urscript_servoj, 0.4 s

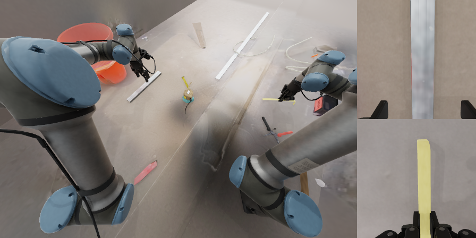R joints 51 -57 95 -132 -96 63, 574 -722 39, -3 -14 -99, -98 22 0, 14. L joints -88 -130 -76 -65 92 36, 725 282 73, 0 0 -100, -56 -83 0, 87. Camera 122 1 650, 43 1 -90, 1 -100 -1
servoj([0.8850, -0.9949, 1.6569, -2.2996, -1.6734, 1.0966]) # right
rq_move(213) # right
servoj([-1.5381, -2.2603, -1.3294, -1.1362, 1.6017, 0.6286]) # left
rq_move(0) # left

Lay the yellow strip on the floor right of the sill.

servoj([0.8849, -0.9855, 1.6588, -2.3093, -1.6737, 1.0968]) # right
rq_move(255) # right
rq_move(1) # left
